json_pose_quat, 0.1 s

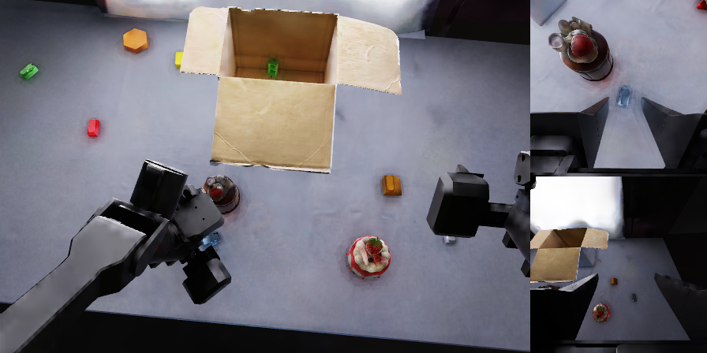R 352 -247 286, 78 1 -63, 0 -100 -2, 85. L 311 114 36, 27 -32 -91, -77 -63 0, 46. Camera 148 -1 747, 37 3 -93, 9 -100 0
{"right": {"position": [0.352, -0.247, 0.286], "rotation": [0.010, -0.902, 0.007, -0.431], "gripper": 0.085}, "left": {"position": [0.311, 0.114, 0.036], "rotation": [0.090, 0.883, -0.418, 0.196], "gripper": 0.046}}

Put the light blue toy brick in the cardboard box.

{"right": {"rotation": [0.010, -0.903, 0.007, -0.430], "gripper": 0.086}, "left": {"position": [0.313, 0.112, 0.030], "rotation": [0.090, 0.883, -0.418, 0.193]}}
